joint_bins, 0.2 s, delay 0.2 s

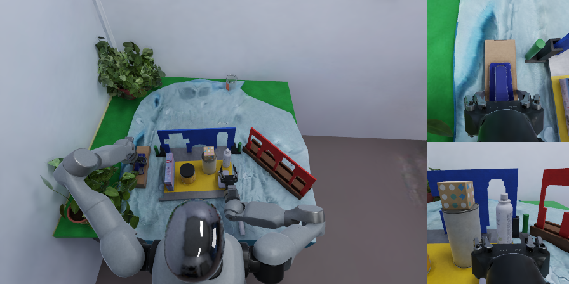R joints -22 48 -67 104 59 18 64, 550 -114 114, 96 7 -25, 7 -100 0, 63. L joints -44 -48 132 -77 -142 28 -9, 572 403 70, 26 1 -97, 4 -100 0, 73. Camera -132 -40 1397, 55 1 -84, 2 -100 1

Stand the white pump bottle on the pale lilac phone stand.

128 128 128 128 128 128 128 158 116 131 131 120 128 132 124 186
